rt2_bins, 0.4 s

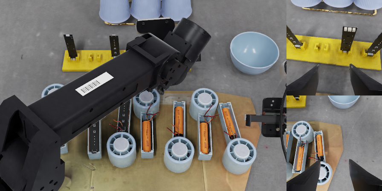R 306 -236 183, 61 3 -79, 0 -100 -4, 39. L 505 -21 90, 71 13 -69, 14 -99 -4, 38. Camera 2 -1 700, 55 1 -83, 1 -100 0

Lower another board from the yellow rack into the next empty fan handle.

0 125 125 122 123 115 127 143 142 124 121 127 123 114 143
